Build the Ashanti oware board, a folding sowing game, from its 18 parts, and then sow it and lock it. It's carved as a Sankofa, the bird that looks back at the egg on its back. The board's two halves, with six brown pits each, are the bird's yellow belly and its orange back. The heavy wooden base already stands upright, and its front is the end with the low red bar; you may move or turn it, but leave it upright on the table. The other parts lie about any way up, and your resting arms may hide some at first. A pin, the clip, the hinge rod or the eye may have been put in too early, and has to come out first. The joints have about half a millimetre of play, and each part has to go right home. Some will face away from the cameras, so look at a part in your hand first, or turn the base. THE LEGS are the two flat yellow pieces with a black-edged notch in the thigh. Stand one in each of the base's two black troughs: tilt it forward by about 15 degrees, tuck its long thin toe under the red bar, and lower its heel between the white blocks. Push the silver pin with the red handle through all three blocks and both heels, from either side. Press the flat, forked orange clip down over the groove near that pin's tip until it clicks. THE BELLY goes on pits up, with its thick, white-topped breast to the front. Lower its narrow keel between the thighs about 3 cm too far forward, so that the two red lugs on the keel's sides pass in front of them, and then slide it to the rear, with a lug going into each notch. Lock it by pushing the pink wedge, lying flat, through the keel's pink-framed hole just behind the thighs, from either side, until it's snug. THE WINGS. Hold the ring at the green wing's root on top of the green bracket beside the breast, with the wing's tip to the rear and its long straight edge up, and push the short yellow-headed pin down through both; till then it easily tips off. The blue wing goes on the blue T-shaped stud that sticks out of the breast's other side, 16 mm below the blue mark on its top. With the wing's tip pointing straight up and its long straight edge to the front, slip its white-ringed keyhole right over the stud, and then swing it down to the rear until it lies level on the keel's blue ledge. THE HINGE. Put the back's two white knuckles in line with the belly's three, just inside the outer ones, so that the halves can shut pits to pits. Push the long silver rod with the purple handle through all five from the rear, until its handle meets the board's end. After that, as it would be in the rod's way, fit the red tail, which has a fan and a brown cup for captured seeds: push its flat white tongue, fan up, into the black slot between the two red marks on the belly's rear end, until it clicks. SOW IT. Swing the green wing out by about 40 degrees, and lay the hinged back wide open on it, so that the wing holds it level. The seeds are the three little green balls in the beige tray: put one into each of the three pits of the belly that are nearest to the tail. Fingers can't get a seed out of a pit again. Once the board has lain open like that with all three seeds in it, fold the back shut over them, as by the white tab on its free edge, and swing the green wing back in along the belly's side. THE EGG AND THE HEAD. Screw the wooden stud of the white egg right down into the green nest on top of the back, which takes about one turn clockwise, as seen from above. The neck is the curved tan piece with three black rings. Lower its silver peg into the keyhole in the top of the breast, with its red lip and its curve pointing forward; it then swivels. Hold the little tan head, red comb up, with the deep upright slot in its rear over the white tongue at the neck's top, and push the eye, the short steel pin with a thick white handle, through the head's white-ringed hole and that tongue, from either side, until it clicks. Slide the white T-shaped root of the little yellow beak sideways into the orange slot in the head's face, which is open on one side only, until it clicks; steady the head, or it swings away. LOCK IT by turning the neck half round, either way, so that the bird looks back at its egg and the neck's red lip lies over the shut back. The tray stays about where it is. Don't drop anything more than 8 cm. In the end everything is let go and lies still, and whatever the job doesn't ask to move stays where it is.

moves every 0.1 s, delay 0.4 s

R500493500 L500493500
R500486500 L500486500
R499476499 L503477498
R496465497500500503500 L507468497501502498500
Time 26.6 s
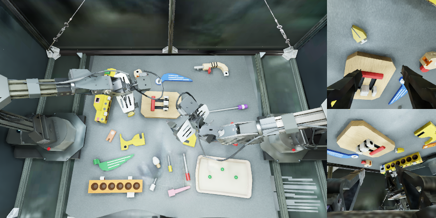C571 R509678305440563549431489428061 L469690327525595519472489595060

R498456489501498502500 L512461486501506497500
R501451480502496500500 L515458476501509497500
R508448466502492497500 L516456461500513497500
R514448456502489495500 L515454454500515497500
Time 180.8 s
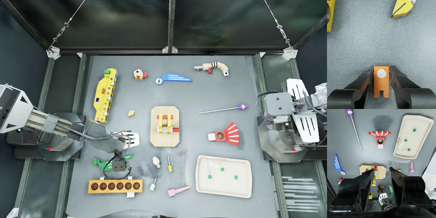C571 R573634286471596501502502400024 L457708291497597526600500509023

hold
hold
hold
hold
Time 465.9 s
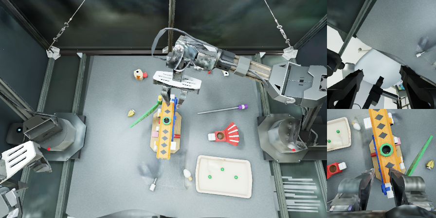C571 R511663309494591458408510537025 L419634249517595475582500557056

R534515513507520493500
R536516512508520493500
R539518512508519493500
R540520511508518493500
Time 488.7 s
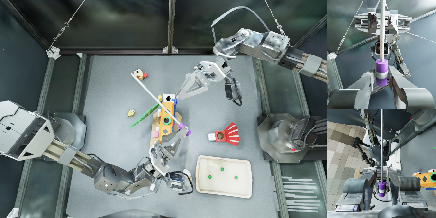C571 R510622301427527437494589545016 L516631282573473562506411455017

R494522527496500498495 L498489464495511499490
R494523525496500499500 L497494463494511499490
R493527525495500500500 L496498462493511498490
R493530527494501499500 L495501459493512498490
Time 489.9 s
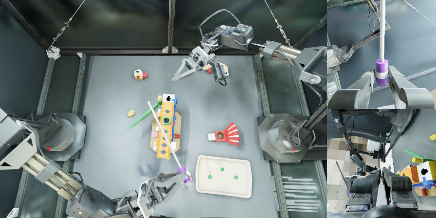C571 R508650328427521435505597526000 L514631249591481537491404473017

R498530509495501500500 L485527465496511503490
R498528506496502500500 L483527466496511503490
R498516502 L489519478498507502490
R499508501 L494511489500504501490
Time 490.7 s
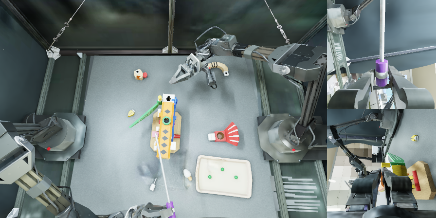C571 R506669334425515436507599514000 L506644228598488517490401486017

L499503499
L499502499
hold
hold
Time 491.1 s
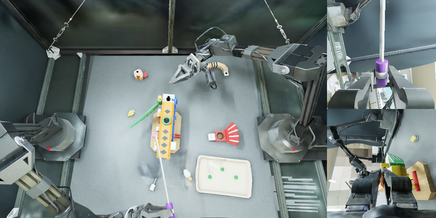C571 R506670334425515436507599515000 L506645228598488517491401486017

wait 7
L499499507500499502490
L499498513500498504490
R501503501 L498498518500496507490
R502507502499500500500 L497498521500494509490
R500514500498501500500 L497503523499492513490
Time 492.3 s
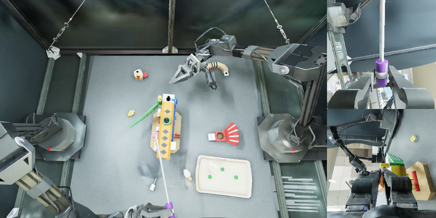C571 R506670334425515436507599515000 L506646228598489517492401485017

R498518496497501500500 L496506523498492516490
R496519494497501499500 L494509519497493519490
R495518491 L493511513496495520490
R493512488 L491510506494497520490
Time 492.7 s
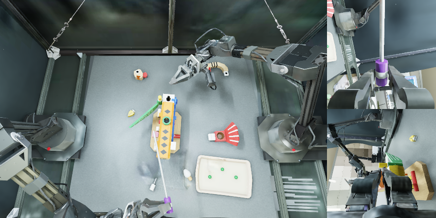C571 R507672334424514436507599514000 L505648233598501522504401483017

R493510487 L490511501493499521490
R496505490 L489510494492501520490
R498502493 L488509488490503519490
R499500496 L487507482489505518490
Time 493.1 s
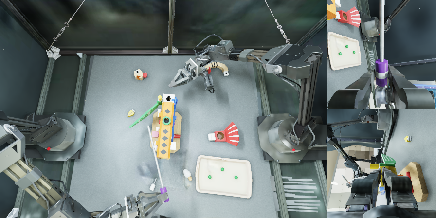C571 R506678333423513437508599511000 L501655238593526528530406485017

R499500496 L486506478488507517490
R499500496 L487503474488508515490
R499500497 L488500472487509513490
R499499498 L493495480490506507490
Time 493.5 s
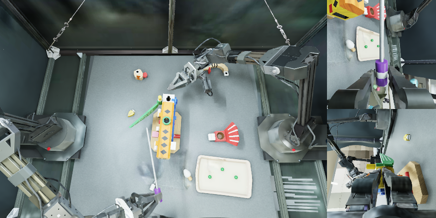C571 R505679332423513437508599511000 L495663234582553521556418491017

L494494481491505505490
L495493481492506505490
L496492482492506504490
L497492485492504503490
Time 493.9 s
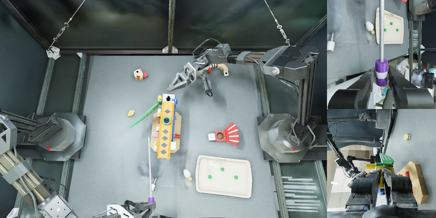C571 R505679331424513437508599511000 L491667228574567510567426493017

L498492486493504501490
L498492486494504501490
L499492488495503500490
L499493490495503500490
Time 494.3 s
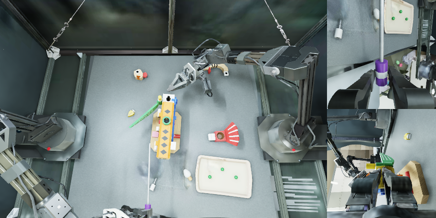C571 R505679331424513437508599511000 L488669223569572502572431494017

L500494491495503500490
L500497491496503500490
L500497494497502500490
L500495495
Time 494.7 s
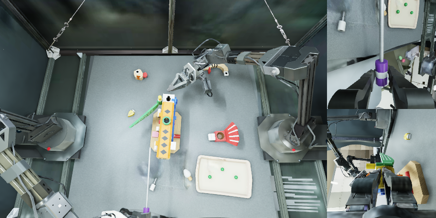C571 R505679331424513437508599511000 L487670221568574498574432495017

L501496497
L501495497
L501495498
L501495498
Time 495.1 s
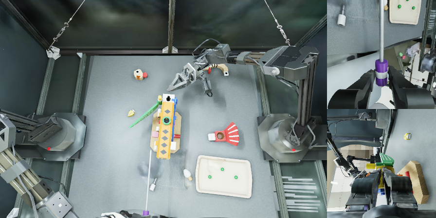C571 R505679331424513437508599511000 L487670219567574495574433496017

L501495498
L500496499
L501496499
L501498499
L500498499
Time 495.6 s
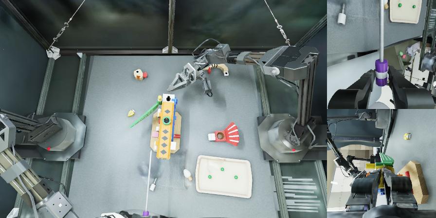C571 R505679331424513437508599511000 L487670219567574494574433495017

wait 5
L502504500
L504509500500501499490
L506514501
L505519503
L504520504
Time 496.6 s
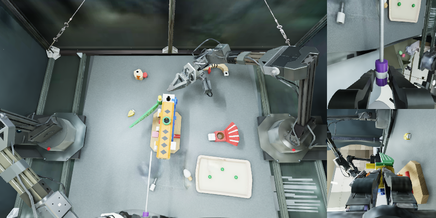C571 R505679331424513437508599511000 L487669218567574493574432495017

L502519504502500501490
L501520504
L501519504
L500519505502499502490
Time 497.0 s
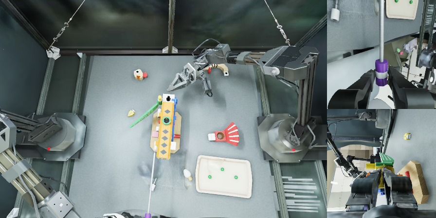C571 R505679331424513437508599511000 L489670217569572491572431495017

L500520505502498502490
L500518504501498502490
L499516504502499502490
L499513505502499502490
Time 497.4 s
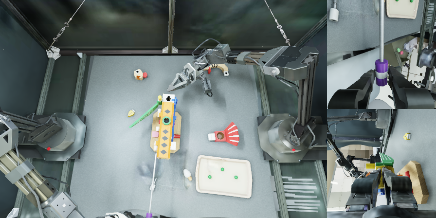C571 R505679331424513437508599511000 L490673217570571490571430494017

L499512504
L499512505502498502490
L499512504501499502490
L499508504
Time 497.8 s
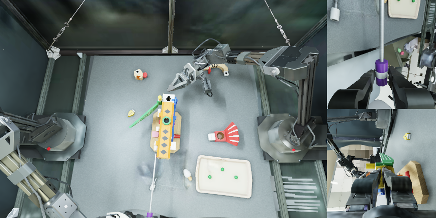C571 R505679331424513437508599511000 L490674217570571490571430494017

L500505503
L500503502
hold
hold
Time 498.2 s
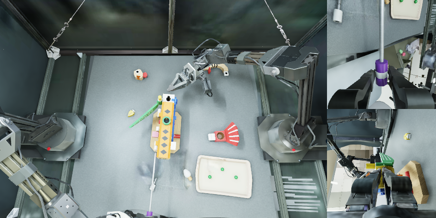C571 R505679331424513437508599511000 L489677218569572492572431494017

hold
hold
hold
R499500496 L501500503
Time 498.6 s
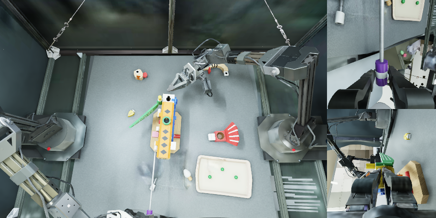C571 R505679331424513437508599511000 L489677218568573492572431494017

R500501492499501500500 L501501506500500501490
R499501491 L501501506
R500500490 L500498505
R501498494 L500496505
R501498497 L501494506
R501498499 L501494506
R502498499 L502496507
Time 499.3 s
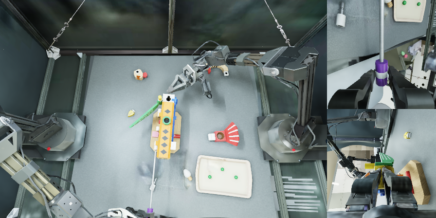C571 R504680329423512437508599509000 L490679220568573492573432493017

R502498498 L503495510
R502498499 L503495513
R501499499 L505494517
L506495520
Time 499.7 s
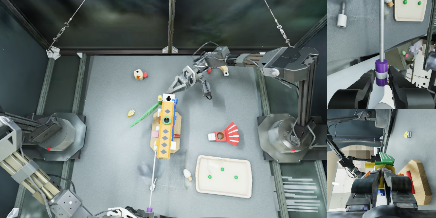C571 R504680328423512437508599509000 L489679220567574491573432493017

L507496522501496500490
L508496523501496499490
L509497526501495499490
L511496528501495499490
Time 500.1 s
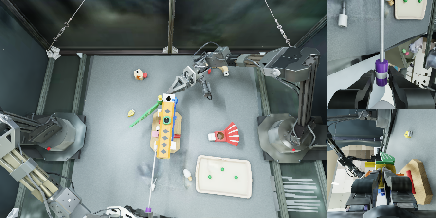C571 R504680328423512437508599510000 L488679220567573489573432492017

L512496529501494500490
L512497529502494500490
L512498528502494500490
L513497528502494500490
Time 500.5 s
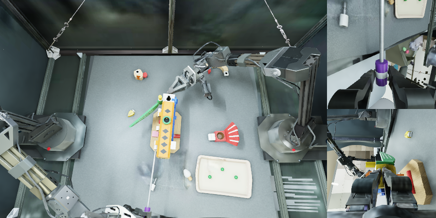C571 R504680328423513438508599510000 L487678220567573487572432491017

R500500497 L513496526502494499490
R500500497 L513497526502493499490
R499500498 L513497526502493499490
R500500497 L513497527502493500490
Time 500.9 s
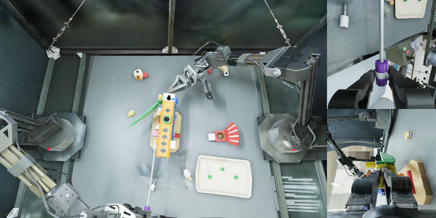C571 R504680329423513438508599510000 L487678221567573487573432491017

R499500497 L513497527502494500490
R499500497 L512498526502494500490
R499500498 L513498527502493500490
L513497526502494499490
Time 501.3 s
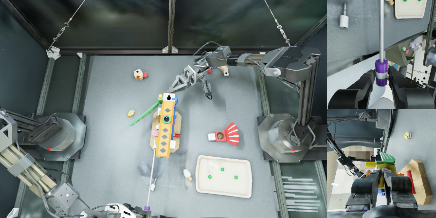C571 R504680329423512438508599510000 L487678221567573487573432491017

R500500497 L513497527502493499490
R500501498 L513498526502494500490
L513497526502493500490
L512498526502493500490
L513498527502493500490
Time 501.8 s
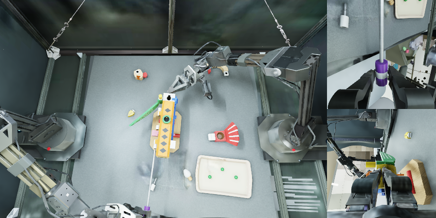C571 R504680329423512438508599510000 L487678221567573487573432491017

L513498527502493499490
L513498526502493500490
R500500500 L500500500500500500490
L500500500
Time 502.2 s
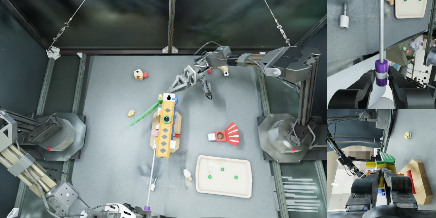C571 R504680329423512438508599510000 L487678221567573487573432491017

L501500502
L502501504
L502501504
L501501503
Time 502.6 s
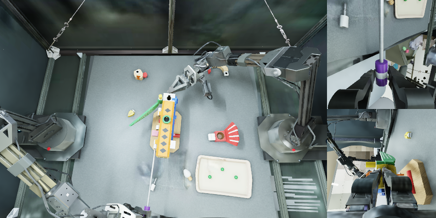C571 R504680329423512438508599510000 L487678221567573486573432491017

L501501503
L501500503
L502499503
L501500502
L502500502
L502499500501498500490
L502498498501497500490
L503496496501496499490
L502496496
L501496497
L501495496
L501496497
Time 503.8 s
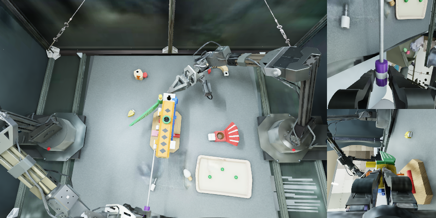C571 R504680329423512437508599510000 L487679221567574490573432491017

L501496496
L501497497
L501497496
L500498497
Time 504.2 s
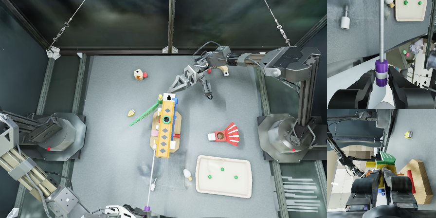C571 R504679329423512437508599510000 L487678221567573491573432491017

L500498497
L499499497
L499499497
L500499498
L499499498
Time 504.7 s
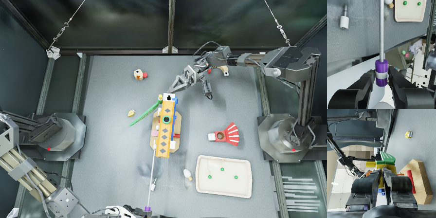C571 R504679328423512437508599510000 L488678221568573491573432493017

L500499498
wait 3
L498498499
L498495499
L498496501
L499497504
L500496504
L500496504
L499497504
L499498504
L499500504
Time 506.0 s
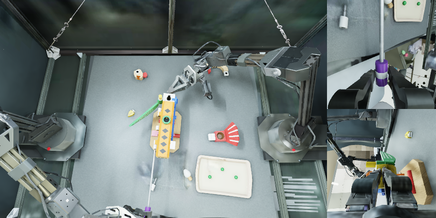C571 R504679328423512437508599510000 L488678221568573491573432492017

L499500504
L498501504
L498502504
L498502504
L497503504
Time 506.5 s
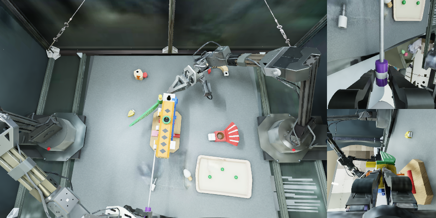C571 R504679328423512437508599510000 L488677220568573490572432492017

L497504504
L497505504
L498504504
L498505504
